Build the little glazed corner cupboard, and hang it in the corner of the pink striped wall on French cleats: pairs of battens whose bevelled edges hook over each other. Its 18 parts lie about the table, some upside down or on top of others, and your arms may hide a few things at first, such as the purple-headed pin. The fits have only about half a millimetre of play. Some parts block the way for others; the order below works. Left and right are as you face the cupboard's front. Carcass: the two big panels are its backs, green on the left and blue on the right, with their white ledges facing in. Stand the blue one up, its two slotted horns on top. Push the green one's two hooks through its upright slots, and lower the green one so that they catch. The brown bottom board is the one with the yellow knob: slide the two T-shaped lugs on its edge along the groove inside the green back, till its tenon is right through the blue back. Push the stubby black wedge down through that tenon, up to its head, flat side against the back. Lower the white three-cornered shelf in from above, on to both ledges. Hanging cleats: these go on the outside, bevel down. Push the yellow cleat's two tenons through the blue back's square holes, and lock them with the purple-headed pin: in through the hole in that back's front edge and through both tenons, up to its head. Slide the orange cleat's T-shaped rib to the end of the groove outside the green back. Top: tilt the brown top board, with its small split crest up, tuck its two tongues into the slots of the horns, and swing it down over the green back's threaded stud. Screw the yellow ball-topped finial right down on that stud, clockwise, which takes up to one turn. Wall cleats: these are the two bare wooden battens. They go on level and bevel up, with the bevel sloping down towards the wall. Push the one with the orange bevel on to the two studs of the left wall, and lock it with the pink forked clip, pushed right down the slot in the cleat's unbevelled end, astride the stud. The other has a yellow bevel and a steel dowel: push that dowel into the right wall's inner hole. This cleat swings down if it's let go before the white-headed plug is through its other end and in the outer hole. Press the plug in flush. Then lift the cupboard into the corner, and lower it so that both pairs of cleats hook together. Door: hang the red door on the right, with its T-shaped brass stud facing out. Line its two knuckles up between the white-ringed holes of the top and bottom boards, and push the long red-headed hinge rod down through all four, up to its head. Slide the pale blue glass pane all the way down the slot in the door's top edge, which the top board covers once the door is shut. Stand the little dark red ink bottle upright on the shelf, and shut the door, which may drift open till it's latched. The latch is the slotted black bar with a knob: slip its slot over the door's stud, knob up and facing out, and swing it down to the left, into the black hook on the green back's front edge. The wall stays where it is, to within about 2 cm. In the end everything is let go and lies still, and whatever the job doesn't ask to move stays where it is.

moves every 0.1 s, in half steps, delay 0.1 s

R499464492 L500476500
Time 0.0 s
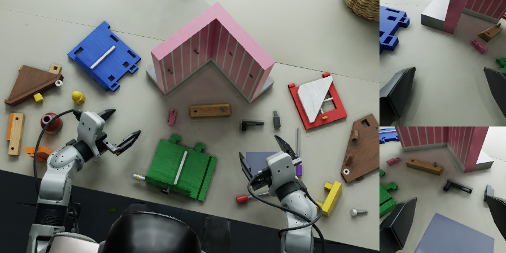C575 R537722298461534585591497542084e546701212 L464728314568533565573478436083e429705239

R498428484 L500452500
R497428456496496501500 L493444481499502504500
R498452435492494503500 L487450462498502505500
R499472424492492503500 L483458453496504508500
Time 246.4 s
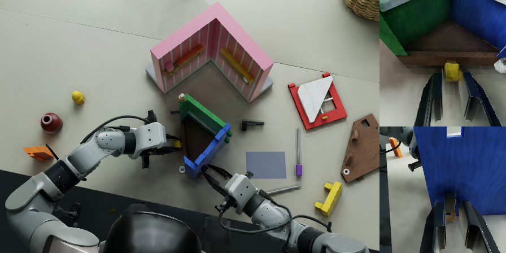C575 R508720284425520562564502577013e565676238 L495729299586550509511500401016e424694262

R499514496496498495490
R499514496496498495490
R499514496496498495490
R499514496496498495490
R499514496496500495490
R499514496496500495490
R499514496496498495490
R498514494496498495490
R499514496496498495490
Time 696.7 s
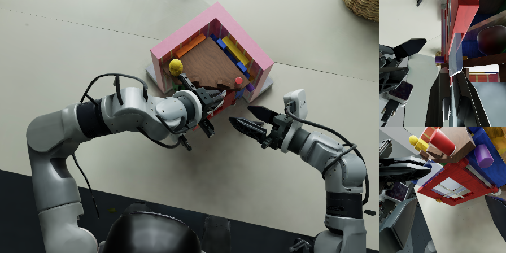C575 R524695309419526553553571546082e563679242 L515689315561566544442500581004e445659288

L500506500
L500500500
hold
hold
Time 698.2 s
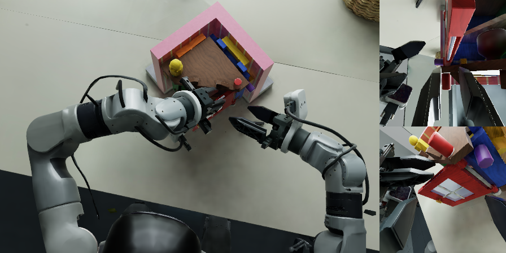C575 R524695309419526553553571546082e563679242 L515690316561566545442499581018e444660287

L470466475
L472462468
L481476477
L495488485
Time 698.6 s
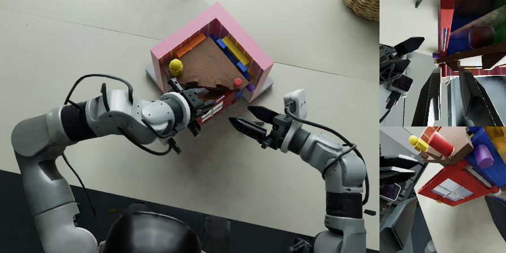C575 R524695309419526553553571546082e563679242 L509684313560566545441498581018e440657286

L502498493
hold
hold
hold
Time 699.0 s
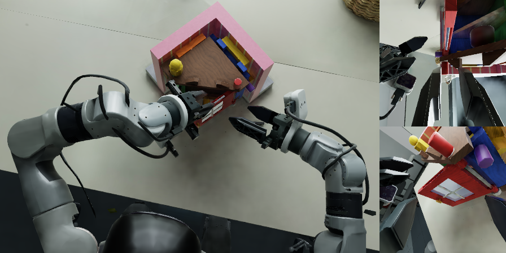C575 R524695309419526553553571546082e563679242 L509684311561566545442498581018e439656286

hold
hold
hold
L478510510500500500481
L459520517501500502481
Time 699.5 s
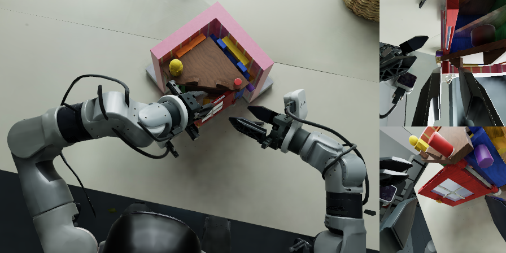C575 R524695309419526553553571546082e563679242 L508684311561566544442500581008e437657285

L461518516503500501492
L469512513
L470510513
L469512513
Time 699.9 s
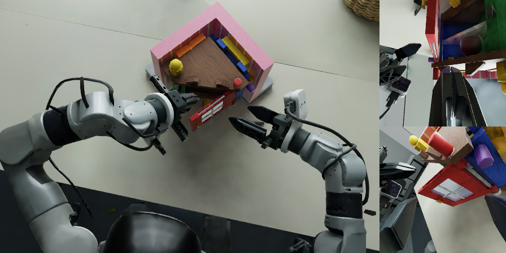C575 R524695309419526553553571546082e563679242 L502687313561566544442500581000e433658283

L474510511
L483506506
L491506510
L494508513
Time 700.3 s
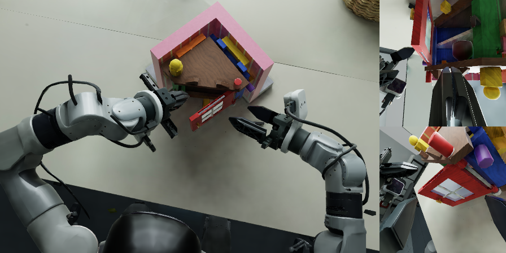C575 R524695309419526553553571546082e563679242 L498688315561566544442500581000e430659281

L495512517
L494512519
L493512517
L494512513
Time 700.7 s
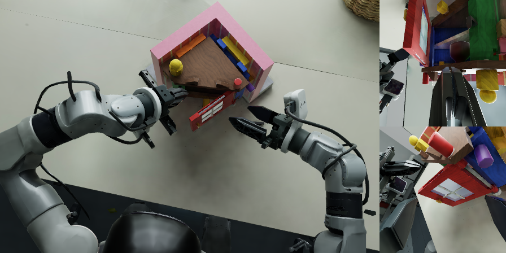C575 R524695309419526553553571546082e563679242 L498689317561565544442499581000e429659281

L496510508
L498508505
L499506503
L499506503
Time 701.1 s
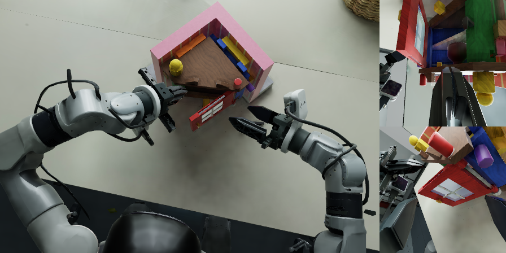C575 R524695309419526553553571546082e563679242 L497689318561565544442499581000e430660281

L498506501
L498504501
hold
hold
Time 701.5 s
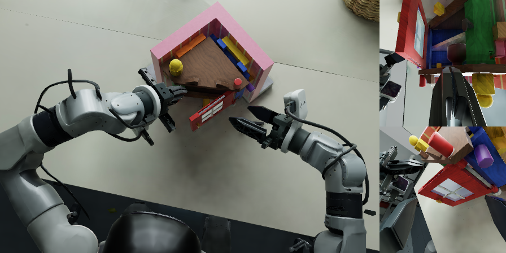C575 R524695309419526553553571546082e563679242 L497690318561566544442499581000e430660281

hold
L501500504
L505498507
L508498510
L508496510
L507496508
L505496509
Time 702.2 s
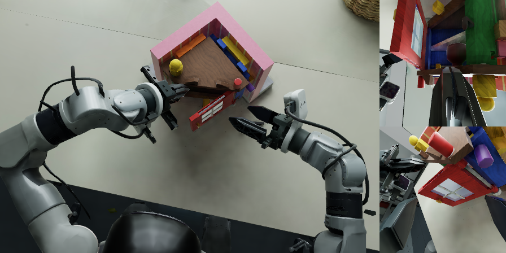C575 R524695309419526553553571546082e563679242 L498690320561566544442499581000e431660282

L507496508
L505496509
L504494511
L504494511
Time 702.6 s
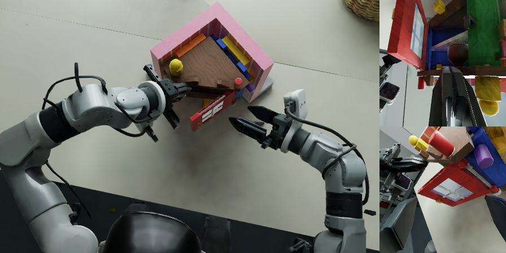C575 R524695309419526553553571546082e563679242 L500691320561567543443500582000e432660283

L501492510
L499492509
L498492507
L498492507
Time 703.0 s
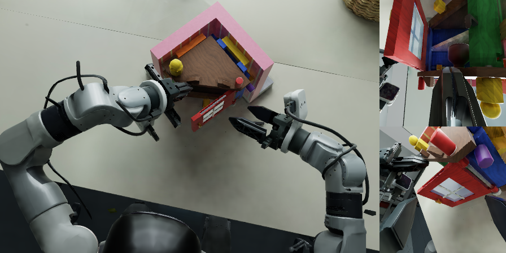C575 R524695309419526553553571546082e563679242 L500691320561567542443500582000e433660283

L498490507
L498492507
L498494507
L500494506
L499494504
L499494504
L499496504
L499496504
L499496504
L499496504
L499496503
L501496502
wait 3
L501496491500500500514
L503494480500500500507
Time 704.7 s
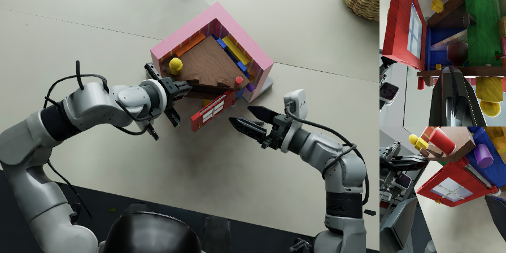C575 R524695309419526553553571546082e563679242 L500691321561567543443500582001e433660283

L519488476500500500505
L534482475
L533490473496504499500
L530502472490506501500
